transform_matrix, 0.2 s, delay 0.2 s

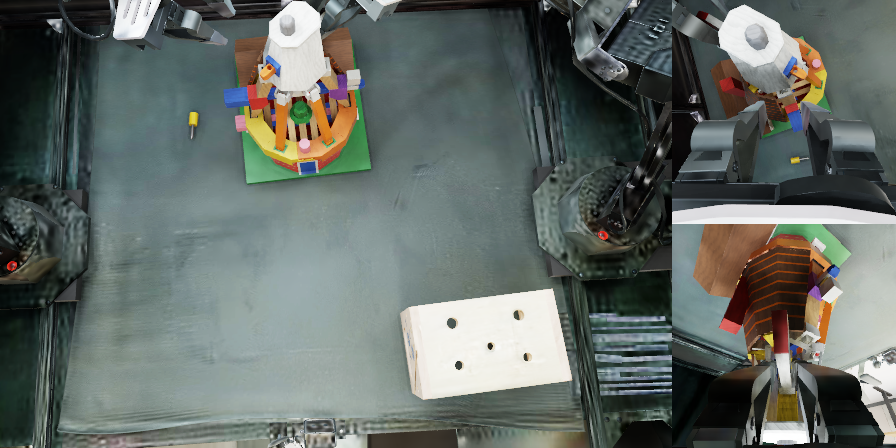R 215 -21 271, -30 40 -87, -78 -63 -2, 13. L 179 85 344, -3 -45 -89, -96 27 -11, 28. Camera -191 -26 901, 23 -2 -97, -5 -100 0
right matrix: 0.549 -0.779 -0.304 0.215 -0.669 -0.627 0.399 -0.021 -0.501 -0.015 -0.865 0.271; gripper: 0.013
left matrix: -0.288 -0.957 -0.027 0.179 -0.853 0.269 -0.447 0.085 0.435 -0.106 -0.894 0.344; gripper: 0.028

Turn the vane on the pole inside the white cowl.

right matrix: 0.490 -0.832 -0.259 0.211 -0.712 -0.554 0.432 -0.025 -0.503 -0.027 -0.864 0.275; gripper: 0.012
left matrix: -0.464 -0.885 -0.041 0.180 -0.818 0.446 -0.362 0.121 0.339 -0.135 -0.931 0.297; gripper: 0.033
